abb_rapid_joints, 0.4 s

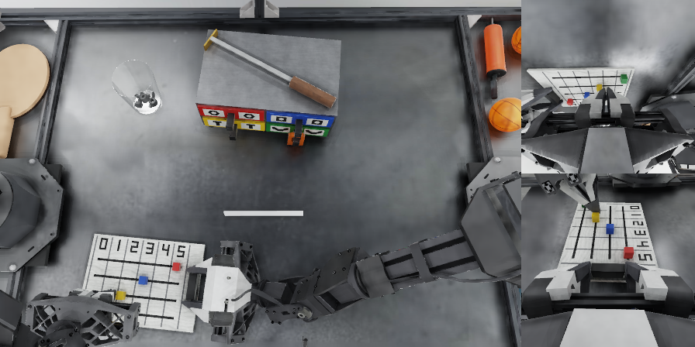R joints 19 37 11 -127 26 141, -126 124 19, 7 86 -50, 100 -8 1, 43. L joints -46 3 41 15 59 41, -142 257 25, 32 -1 -95, 9 100 2, 0. Camera -127 -1 688, 29 1 -96, 0 -100 -1
T_ROB_R: MoveAbsJ [19.2,37.1,11.5,-126.8,26.1,141.4], vmax, fine, tool0;
T_ROB_R: g_MoveTo 43.4;
T_ROB_L: MoveAbsJ [-45.7,3.5,40.7,15.5,59.5,40.8], vmax, fine, tool0;
T_ROB_L: g_MoveTo 0.0;

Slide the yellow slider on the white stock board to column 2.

T_ROB_R: g_MoveTo 0.0;
T_ROB_L: MoveAbsJ [-45.1,3.5,40.3,16.0,59.3,41.3], vmax, fine, tool0;
